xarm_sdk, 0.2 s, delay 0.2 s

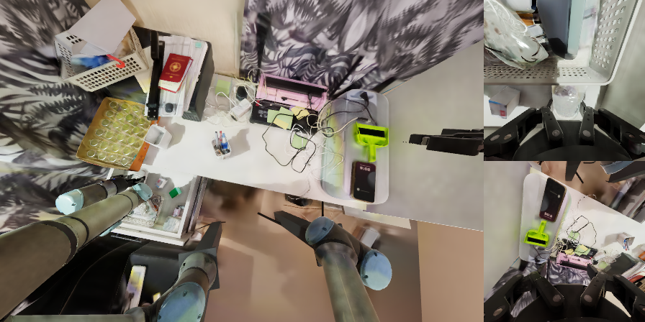R 378 -362 426, 47 2 -88, -2 100 1, 88. L 462 621 -106, 35 -14 -93, 35 94 -1, 58. Camera 320 119 720, 18 -10 -98, -15 -99 7
right.set_servo_cartesian([378.0, -362.0, 426.2, 179.5, 28.2, -179.1])
right.set_gripper_position(850)
left.set_servo_cartesian([462.0, 620.7, -106.3, -179.5, 22.3, 159.7])
left.set_gripper_position(564)

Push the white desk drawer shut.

left.set_servo_cartesian([453.6, 624.2, -79.2, -179.5, 22.4, 159.6])
left.set_gripper_position(560)
